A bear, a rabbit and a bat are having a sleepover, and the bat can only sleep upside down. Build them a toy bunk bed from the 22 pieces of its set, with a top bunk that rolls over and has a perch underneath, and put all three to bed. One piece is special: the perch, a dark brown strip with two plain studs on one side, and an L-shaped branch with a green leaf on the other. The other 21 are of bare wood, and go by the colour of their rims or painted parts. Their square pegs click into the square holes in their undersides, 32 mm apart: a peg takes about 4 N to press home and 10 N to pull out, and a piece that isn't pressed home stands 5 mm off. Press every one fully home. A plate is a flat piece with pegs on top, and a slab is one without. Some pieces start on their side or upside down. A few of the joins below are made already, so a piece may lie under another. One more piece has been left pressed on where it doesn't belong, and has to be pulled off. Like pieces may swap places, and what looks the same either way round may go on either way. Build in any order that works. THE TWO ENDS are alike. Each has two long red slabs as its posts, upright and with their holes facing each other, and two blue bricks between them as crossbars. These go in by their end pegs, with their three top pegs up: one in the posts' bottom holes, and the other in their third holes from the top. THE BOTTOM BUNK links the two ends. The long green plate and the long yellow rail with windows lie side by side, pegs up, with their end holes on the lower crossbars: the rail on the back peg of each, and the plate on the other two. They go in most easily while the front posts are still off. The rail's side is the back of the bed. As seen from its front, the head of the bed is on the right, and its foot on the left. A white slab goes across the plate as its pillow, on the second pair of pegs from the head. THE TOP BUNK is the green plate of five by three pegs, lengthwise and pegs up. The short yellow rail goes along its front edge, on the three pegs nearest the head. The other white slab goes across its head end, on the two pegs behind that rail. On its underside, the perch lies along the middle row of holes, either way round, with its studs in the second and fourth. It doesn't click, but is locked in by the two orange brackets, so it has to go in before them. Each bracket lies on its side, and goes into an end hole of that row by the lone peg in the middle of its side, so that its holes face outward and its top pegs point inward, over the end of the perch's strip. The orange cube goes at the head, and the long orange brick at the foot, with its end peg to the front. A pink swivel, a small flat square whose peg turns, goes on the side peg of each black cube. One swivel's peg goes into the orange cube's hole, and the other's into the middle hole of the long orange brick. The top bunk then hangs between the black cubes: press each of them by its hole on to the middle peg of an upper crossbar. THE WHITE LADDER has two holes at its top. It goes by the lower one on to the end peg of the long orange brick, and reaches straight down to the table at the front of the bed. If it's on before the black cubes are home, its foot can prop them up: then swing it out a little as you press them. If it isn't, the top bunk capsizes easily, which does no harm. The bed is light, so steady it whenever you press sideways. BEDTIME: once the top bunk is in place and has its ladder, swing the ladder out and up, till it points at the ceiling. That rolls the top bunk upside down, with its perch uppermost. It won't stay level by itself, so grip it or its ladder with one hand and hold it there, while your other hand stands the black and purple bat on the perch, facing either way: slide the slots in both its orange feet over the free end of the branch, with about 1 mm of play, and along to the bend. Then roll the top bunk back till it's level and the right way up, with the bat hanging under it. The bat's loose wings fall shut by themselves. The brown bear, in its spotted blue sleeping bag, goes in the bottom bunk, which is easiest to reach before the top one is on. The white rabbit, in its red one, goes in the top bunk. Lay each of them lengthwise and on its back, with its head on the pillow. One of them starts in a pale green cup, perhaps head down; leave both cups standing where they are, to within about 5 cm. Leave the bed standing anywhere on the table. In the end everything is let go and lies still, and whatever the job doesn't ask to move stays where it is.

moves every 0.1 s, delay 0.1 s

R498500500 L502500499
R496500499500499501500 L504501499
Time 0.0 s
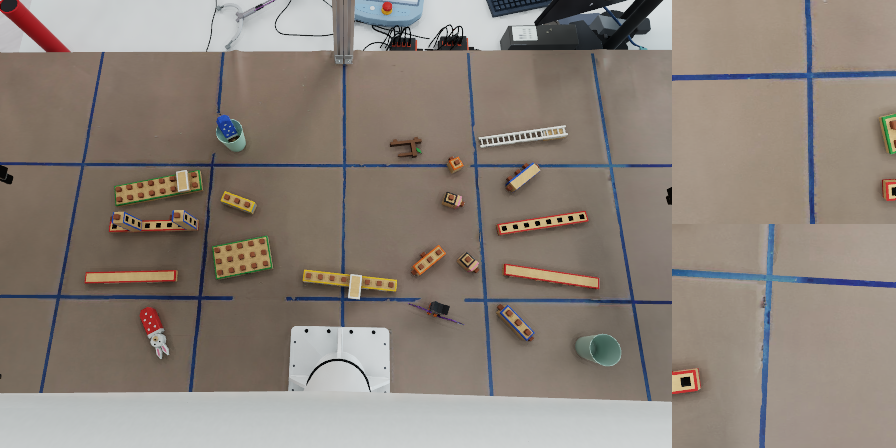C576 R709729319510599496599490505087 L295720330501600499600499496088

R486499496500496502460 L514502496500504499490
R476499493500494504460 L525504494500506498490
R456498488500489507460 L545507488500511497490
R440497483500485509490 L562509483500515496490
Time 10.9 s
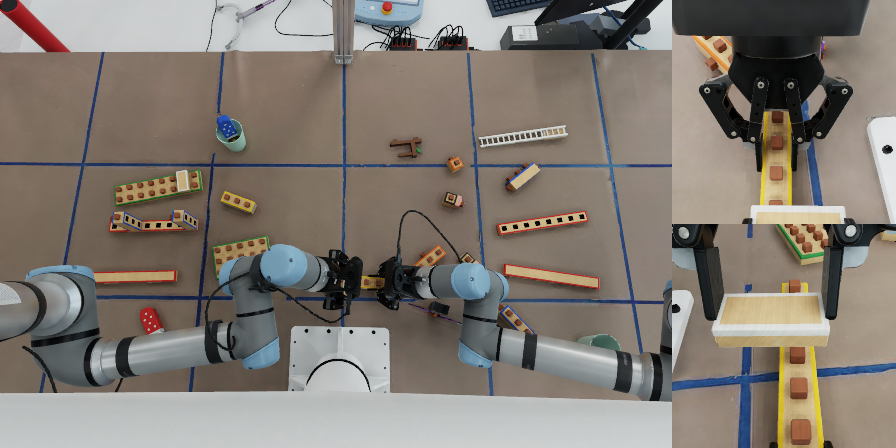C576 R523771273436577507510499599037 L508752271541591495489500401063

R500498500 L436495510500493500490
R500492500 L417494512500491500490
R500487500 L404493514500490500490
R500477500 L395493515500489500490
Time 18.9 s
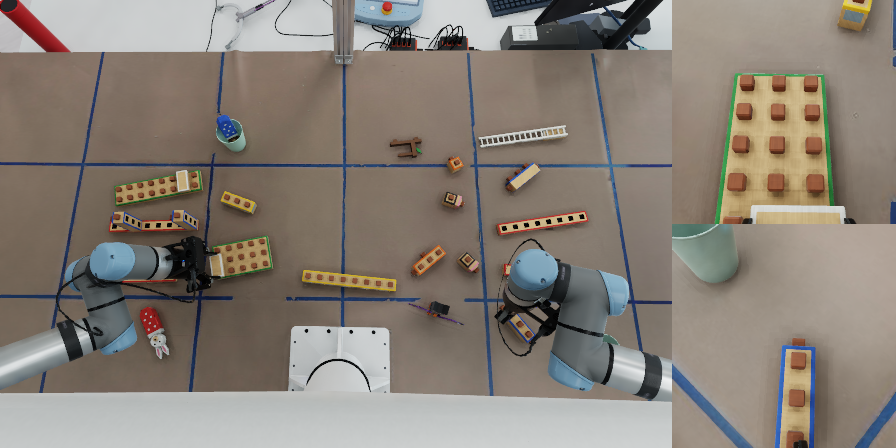C576 R614763254521594475425499434000 L418766285542591508520499402063

R501500500500500499540 L500502501
R499500501500501500532 L500502501
R498500503500502500516 L501502501
R497504505499505500505
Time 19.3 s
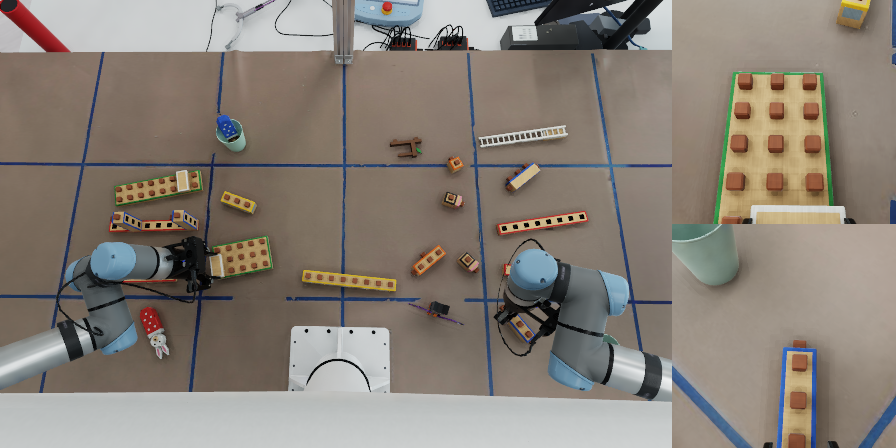C576 R614763254522594475425500434040 L418767284541591507519499402063

R497508508499507499505
R500516505499506499500 L500502500
R502522501500505499500 L500503500
R504525497500503499500 L500504500
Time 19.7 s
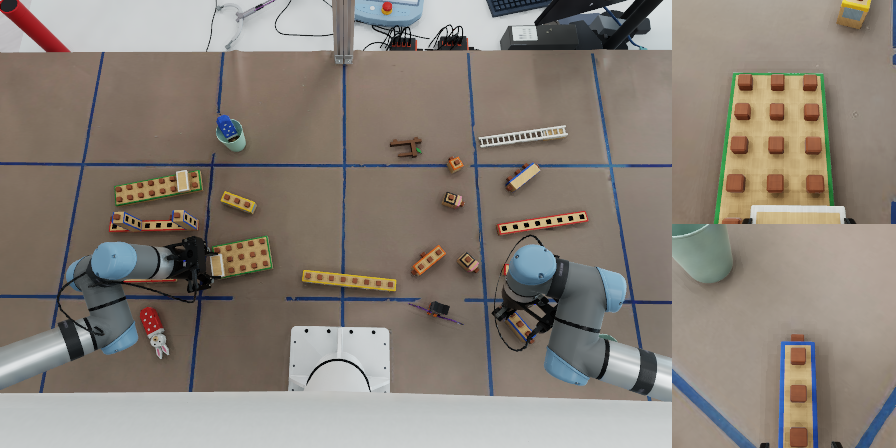C576 R614764255521594473422500438045 L418767285541591508519499402063

R504526495 L500504500
R504524494 L500504500
R504522494 L500503500
R502517495 L500502500
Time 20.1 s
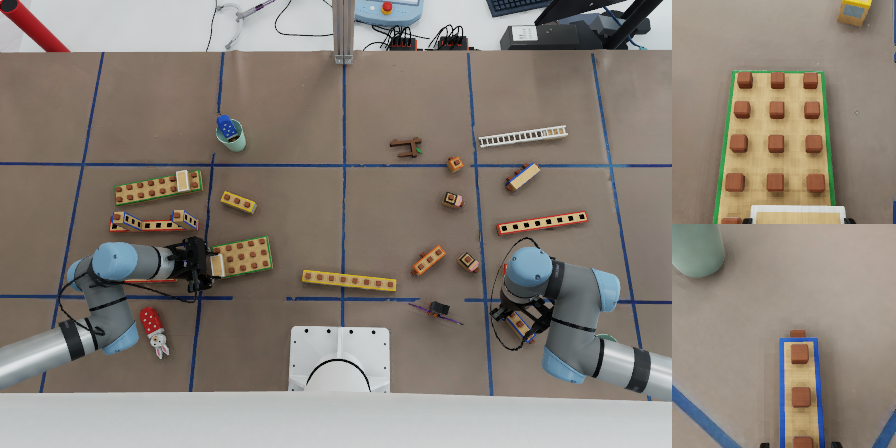C576 R615770254521594473420500439045 L418768285541591508519499402063

R502512496
R501508498500500500492
R501505499500500500492
R500503499500500500460
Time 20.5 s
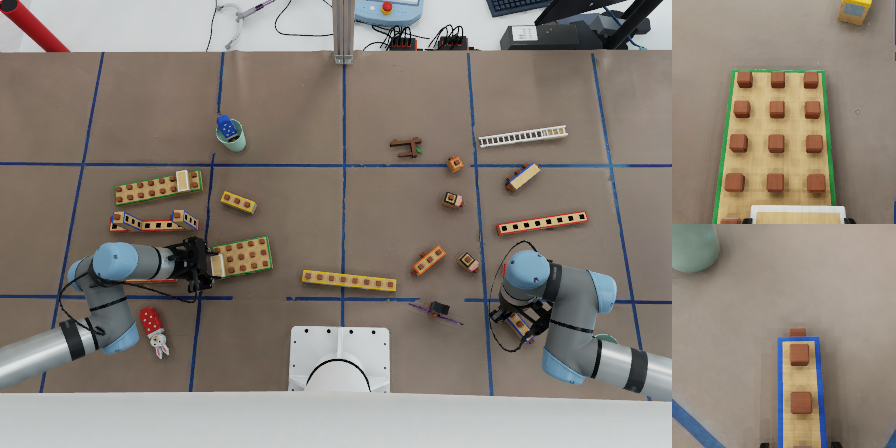C576 R615773253521594473420500440045 L418768285541591508519499402063

R500502499500500500460
R500502499500500500460
R500501499500500500462
R500499500500500500468
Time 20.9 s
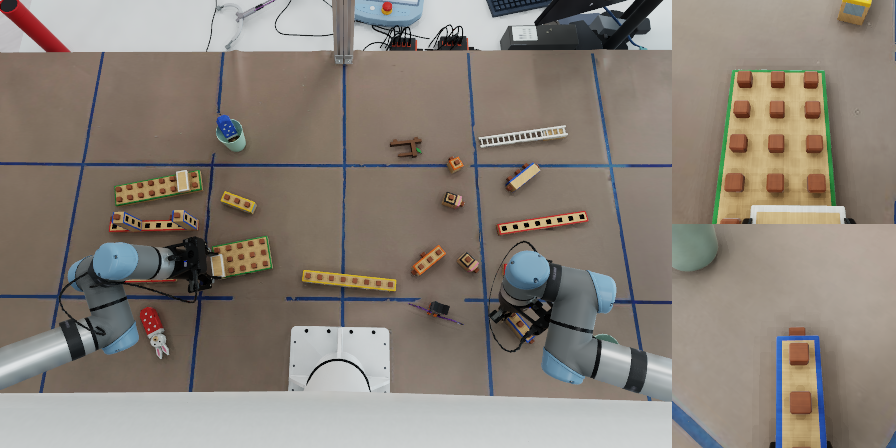C576 R615774253521594473420500440032 L418768285541591508519499402063

R500497500500500500468
R500488500500499500468
R500479500
R500471500
R500466500
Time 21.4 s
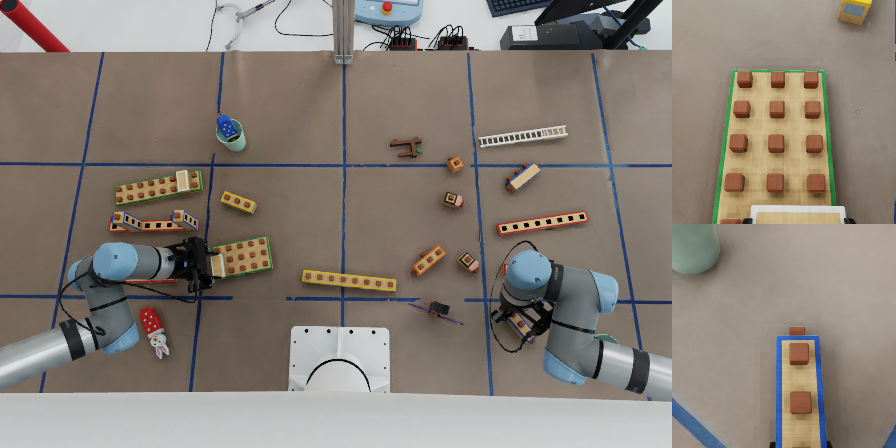C576 R615772253521594473420500440032 L418768285541591508519499402063

R500471499
R500476499
R501485499
R501491500
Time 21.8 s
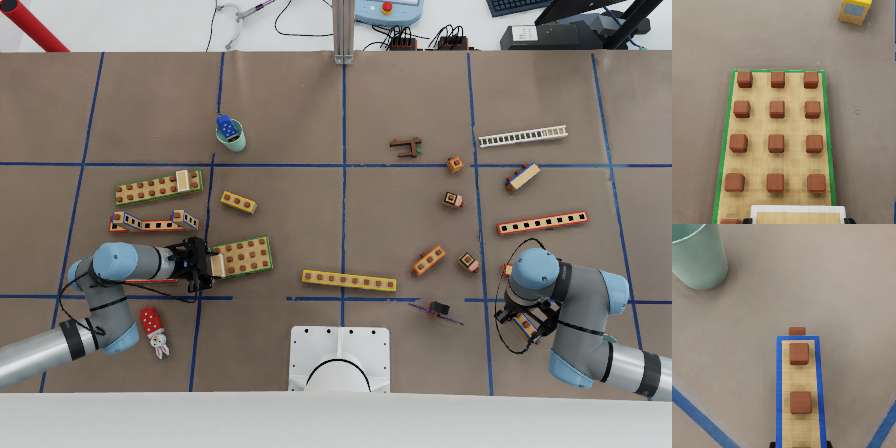C576 R615765253521594473421500439032 L418768285541591508519499402063

R500495500
R500497500
hold
hold
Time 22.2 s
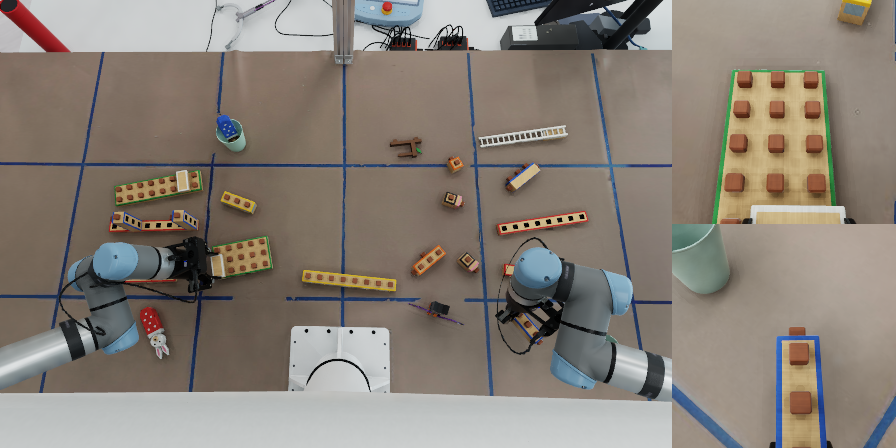C576 R615763253521594473421500439032 L418768285541591508519499402063

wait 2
R501500501500501499490
R502499502500502498490
R507497508503507494490 L500501500499501501490
R511494514505511490490
R521489526511520483490 L500501500499501502490
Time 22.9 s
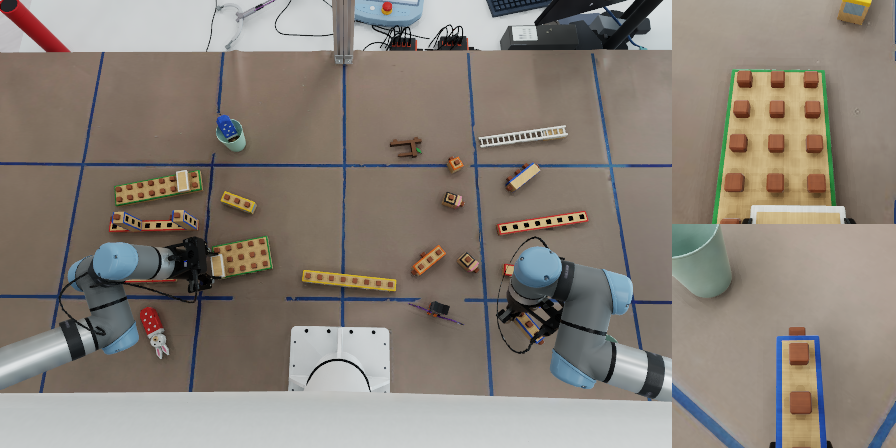C576 R616762253522594473419502441032 L418768284541591507519499402063

R529484536516527476490 L500501501
R539479546522534471490
R545474554526539468490
R550472559531541467490 L500500501500500501514
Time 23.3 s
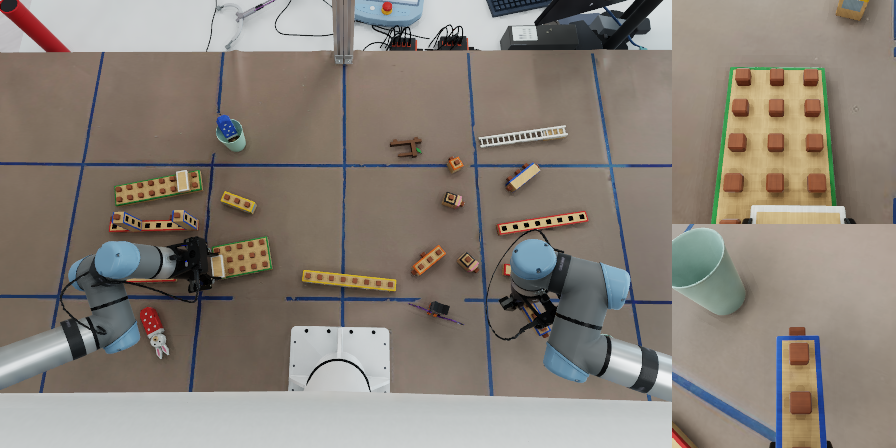C576 R623759261534591478411523460032 L418769284540592506518499402063

R553470562534542467490 L500500501500500501507
R555469564538542468490 L500499501500500501507
R556469565541541468490 L500499501500500500507
R557470566544539470490 L500499501500500500506
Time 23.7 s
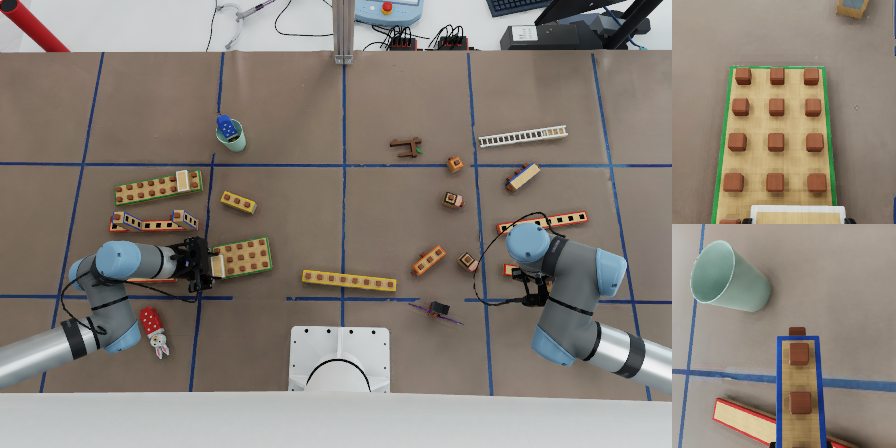C576 R636752276553584486416553502032 L418769284539592506518499402068

R557470566546538471490 L500498501
R557471566548535473490 L501495501
R557472566551534474490 L501493501
R557474566553531476490 L500491501
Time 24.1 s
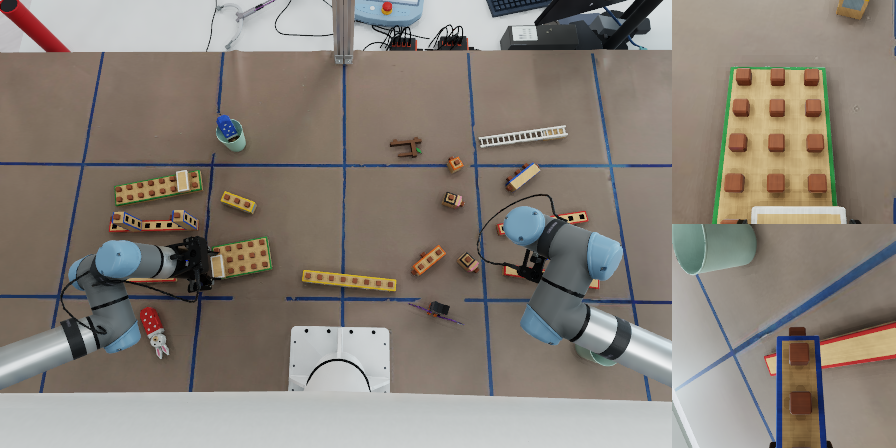C576 R650745291570571496439563548032 L418768285539592506518499402070

R556476567556529477490 L499490500
R555482565557525478490 L498491500
R553486563558522479490 L499492500
R546500556553518482490 L498495500499499507460
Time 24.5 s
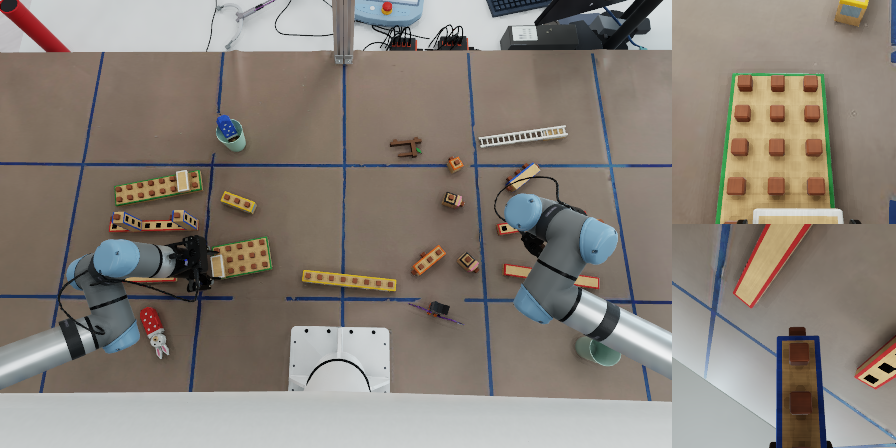C576 R664740307583555506467541585032 L419766285539592506518499402070

R540512548548514484490 L498497500498499514460
R528523535535509489490 L498499500496500523460
R518530523524505493490 L499500500495500529490
R510527514514503496490 L499500499494500531460
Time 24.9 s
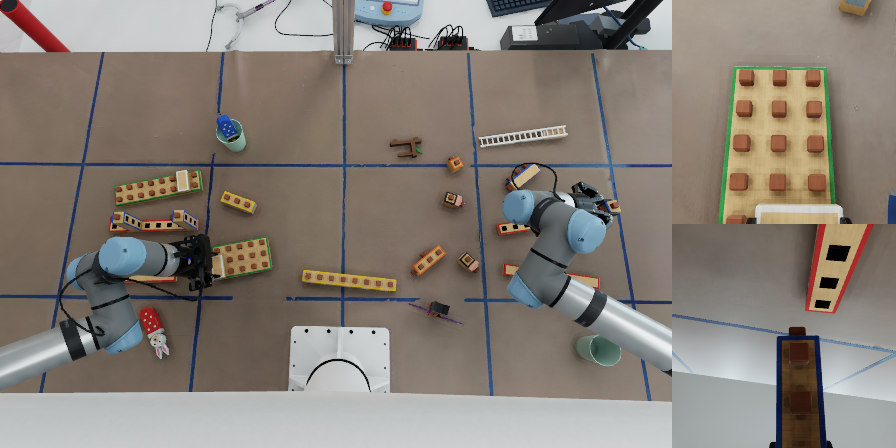C576 R674741319591539513483508598032 L418765285529595505519499402051

R504522507507501498490 L498499499494500531460
R501515504503500499490 L498499499495500523470
R500509502 L498500499497500515471
R499505501 L498502499498500509478
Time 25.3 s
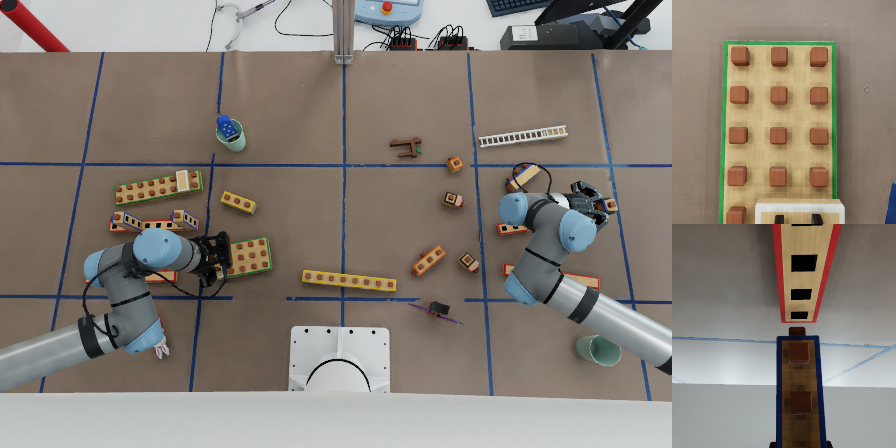C576 R676746321593535514485500599032 L418766285505600500519499402015

R499503501 L499505499499500505492
R498502501 L499508499
R499502501 L499510499
R499502501 L498510499
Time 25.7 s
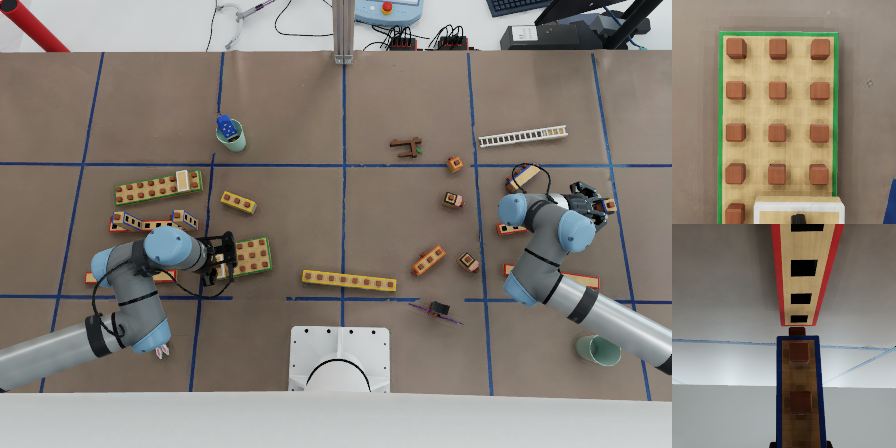C576 R676747321593535515484500599032 L418766285500600499519499402000

R499502501 L498508499
R498501501 L498506499
R498501501 L498504499
R498501501 L499503499
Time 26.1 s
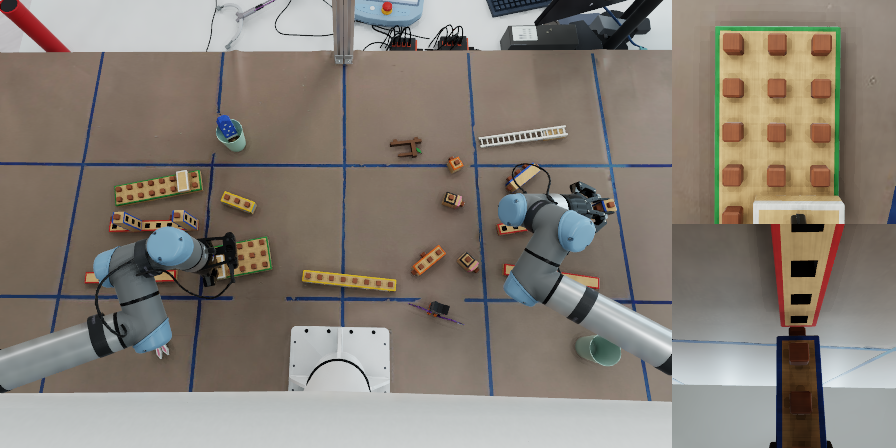C576 R676747321593535515484500599032 L417768284499600499519499402000

L499503499
L499503499
L499503499
L499503499
L499503499
L499503499
L499503499
L499503499
L499503499
L499503499
L500499500
R501501500 L501495501
L501494501
R501502500 L501493501
R501503500 L502493502
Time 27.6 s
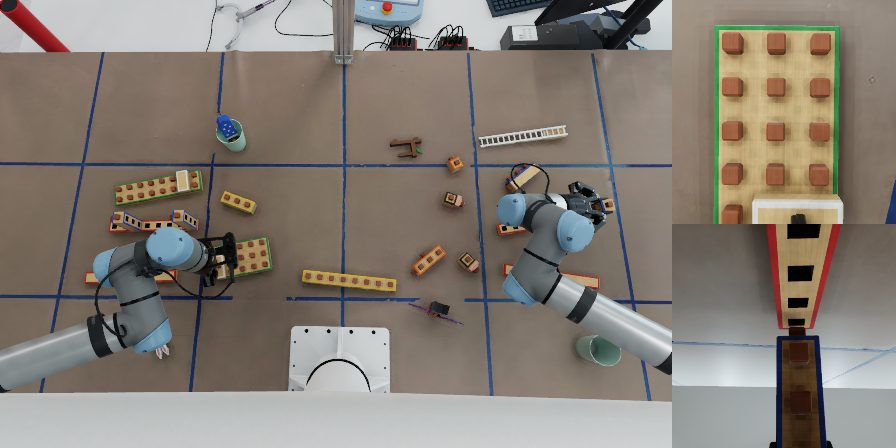C576 R676748321592535515484500599032 L417767284499600499519499402000

R500504500501501499490 L501493501
R500504500 L501490501
R500503500 L500486501
R500502500 L499475500500498500500
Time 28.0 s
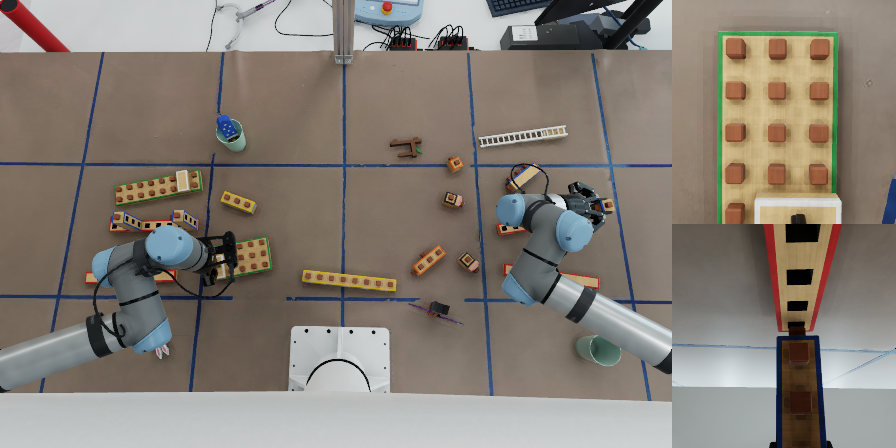C576 R676748321593535515484499599032 L418765285499600499519499402000

R500502500 L497465500500496501500
R500502500 L488459499501482505540
R500503500 L480455498501470510540
R500503500 L469461497504453515540
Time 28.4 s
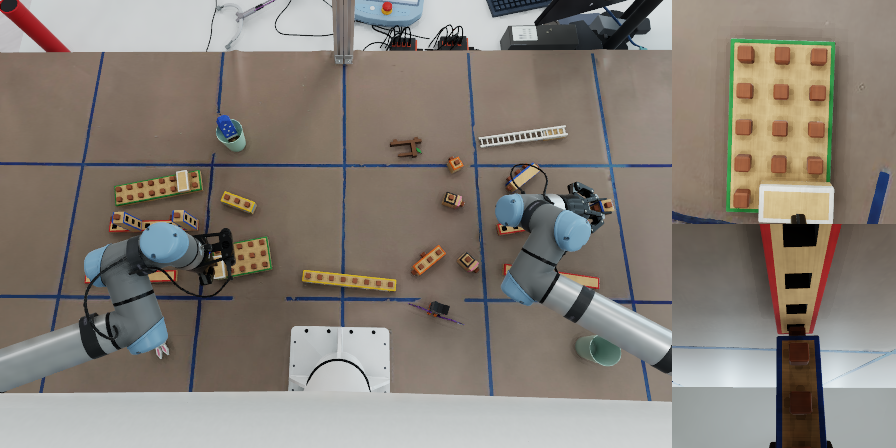C576 R676749321593534515485499599032 L417758284498600499524500403000

R500503500 L461467496506441519540
R500503500 L454477495511433522534
R500503499 L450484495514428524519
R500503499 L448493494519426524505
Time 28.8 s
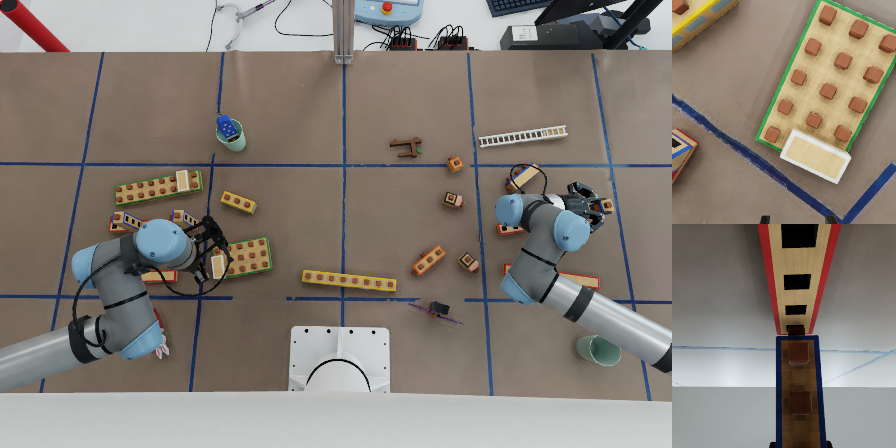C576 R676749322593534515485499599032 L409750284483599499563510423040

R499503499 L446499493523425524505
R499503499 L446505493527426524500
R499503499 L446509494531427524500
R499503499 L446513494534430524500
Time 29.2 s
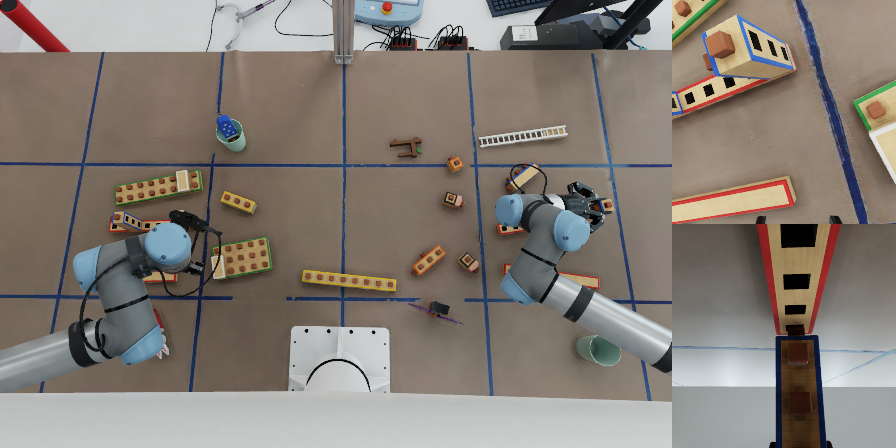C576 R676749322593534515485499599032 L396749282464593499591535478045

R499503499 L445516494537432525500
R499503499 L445520494541434525500
R499503499 L446522494544436525500
R499503499 L447525494547439525500
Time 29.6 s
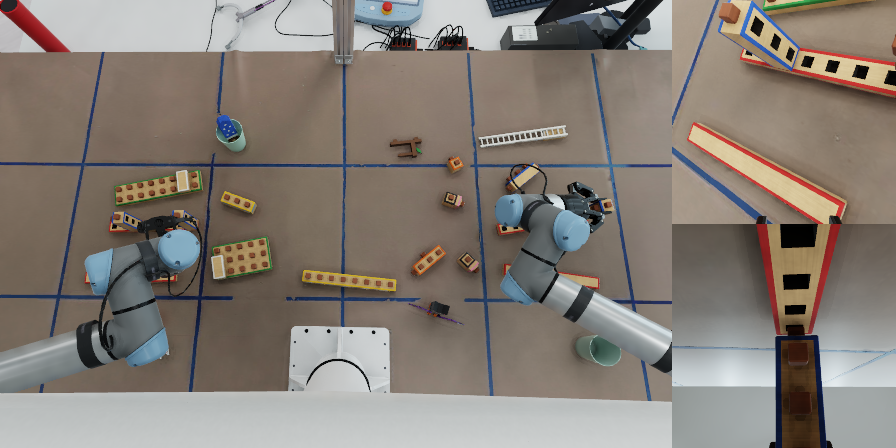C576 R676749322593533515485499599032 L383753281446584499576550542045

R499503499 L448527494549442525500
R499503499 L451528494550448524500
R499503499 L454528494549452524500
R499503499 L462525495543462520500
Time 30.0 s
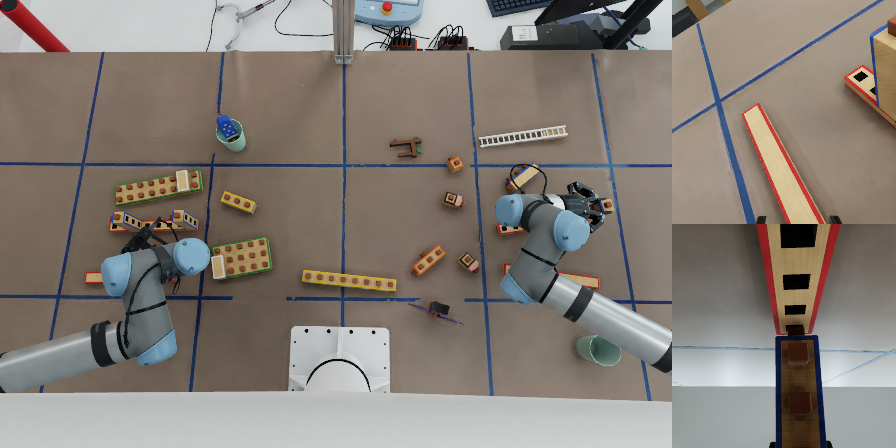C576 R676749322593533515485499599032 L370759279430571499533535588045

R499503498 L469521496536469517500
R500503498 L479516497526479512500
R499503499 L486511498518486508500
R499503499 L492507499510492505500
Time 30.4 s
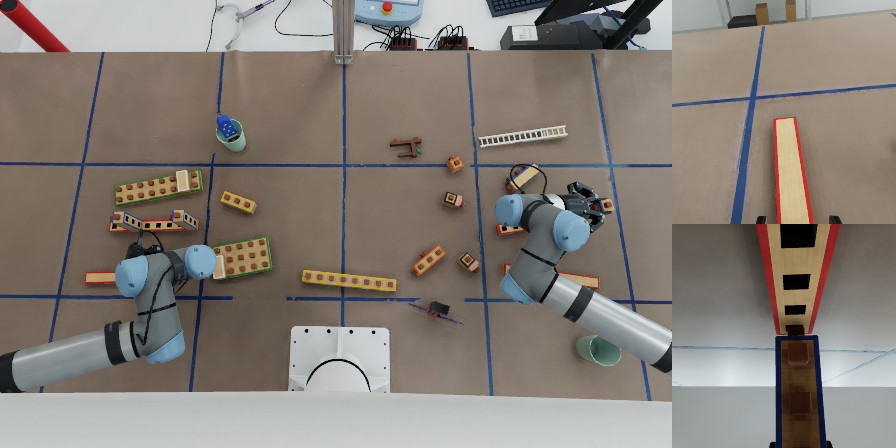C576 R676749322593533515485499599032 L362764278420560498504507600045

R500503499 L496504500506496503500
R500503499 L498503500503498502500
R500503499 L499502500
R500503499
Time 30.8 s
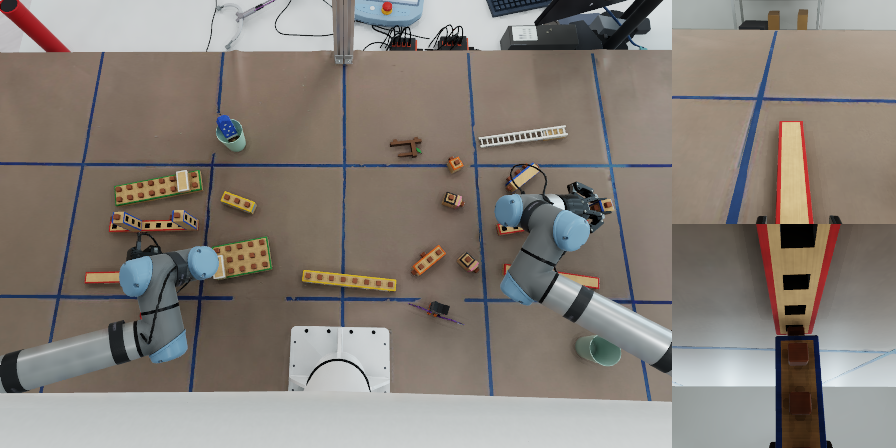C576 R676749322593533515485499599032 L361765278418558498498501600045

R500503499
R499503499
R499503499
R499503499
R500503499
R500503499
R500503499
R499503499
R499502498 L498500500
R499501498 L497500500
R499498498 L489501499
R499494498 L481501499
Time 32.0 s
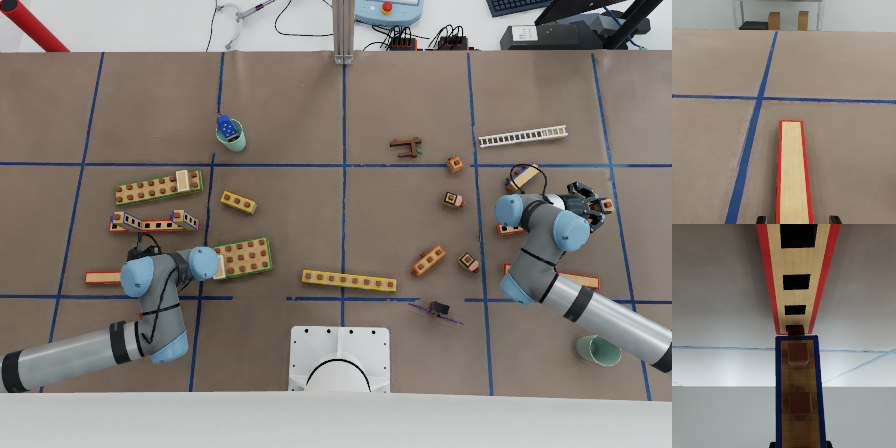C576 R676749322593534515485499599032 L361766278418557499498500600045

R500493499 L472505499
R501492500 L465508499
R501494500 L463513499
R501497500 L463516499
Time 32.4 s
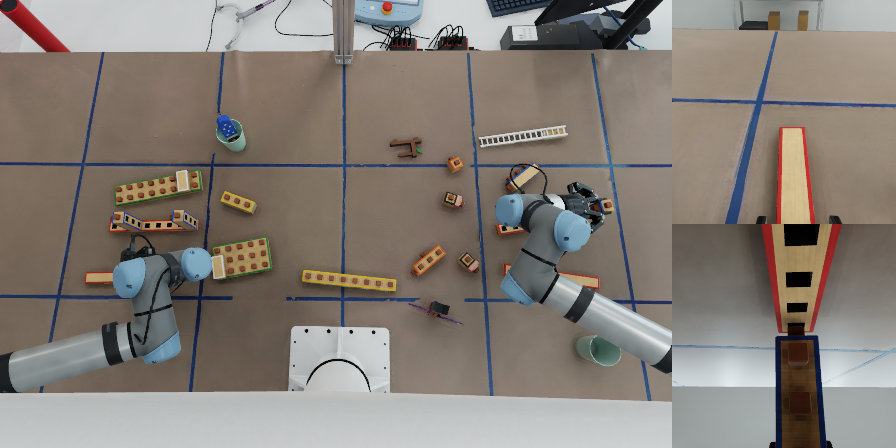C576 R675748321593534515485499599032 L355767278418558499498500600045

R501498500 L467516499
L472515500
L479511500
L485508500
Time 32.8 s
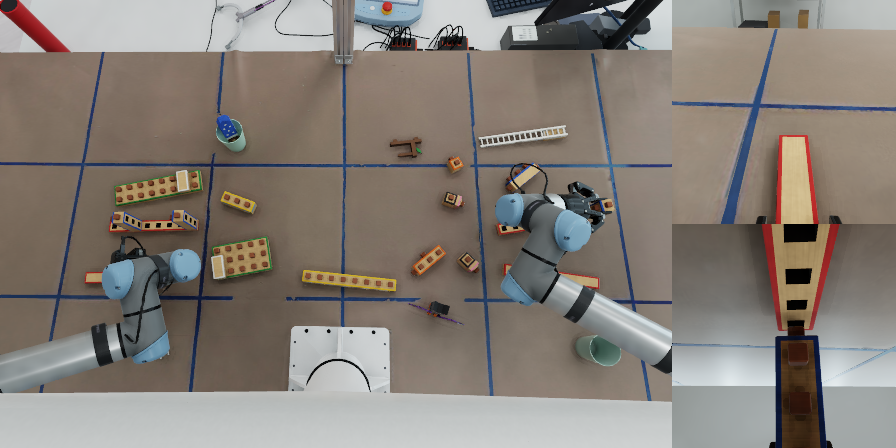C576 R675748321593534515485499599032 L348771278418558499498500600045

L490505500500501500492
L494502500500501500492
L496501500500500500460
L497500500499500501460
